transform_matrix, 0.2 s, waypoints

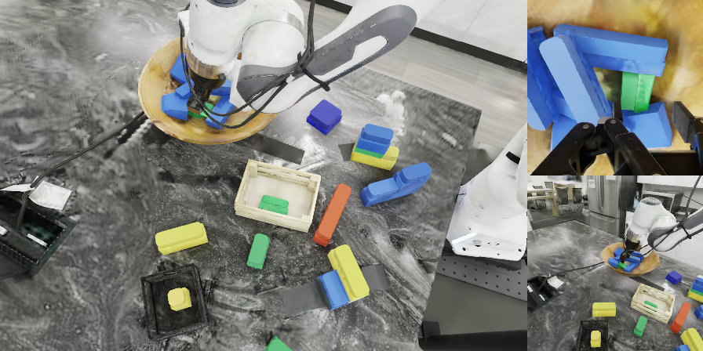R 669 -10 90, 30 -14 -94, 5 99 -13, 52. Camera 385 428 697, 13 -43 -89, -95 -31 1
matrix: -0.951 0.052 0.305 0.669 0.008 0.990 -0.144 -0.010 -0.309 -0.134 -0.942 0.090; gripper: 0.052

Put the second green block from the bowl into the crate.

matrix: -0.936 0.168 0.310 0.660 0.101 0.970 -0.223 -0.004 -0.338 -0.177 -0.924 0.088
